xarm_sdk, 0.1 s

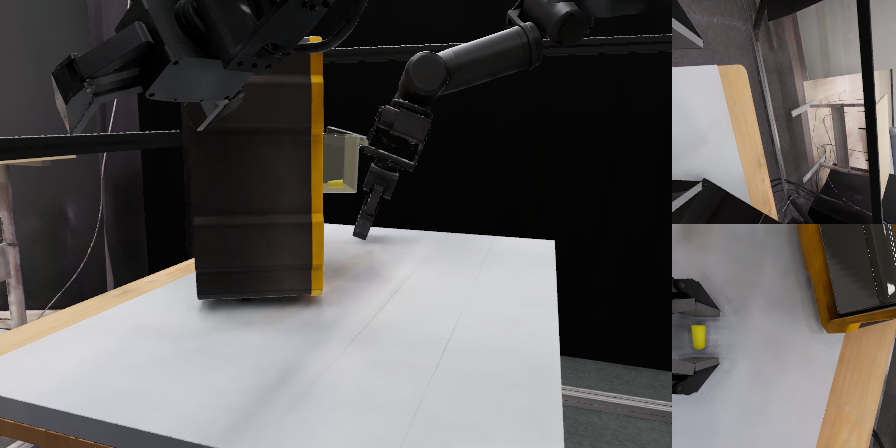R 361 -286 19, 33 10 -94, 28 -96 0, 40. L 365 324 216, 79 -23 -57, -27 -96 1, 107. Camera 43 693 224, 35 -92 -19, -94 -35 0
right.set_servo_cartesian([361.1, -285.8, 18.7, -179.9, -20.3, 16.2])
right.set_gripper_position(316)
left.set_servo_cartesian([364.6, 323.7, 215.5, 179.4, -55.2, -15.2])
left.set_gripper_position(850)

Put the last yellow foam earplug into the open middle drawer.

right.set_servo_cartesian([361.1, -285.8, 16.8, -180.0, -20.2, 16.2])
right.set_gripper_position(0)
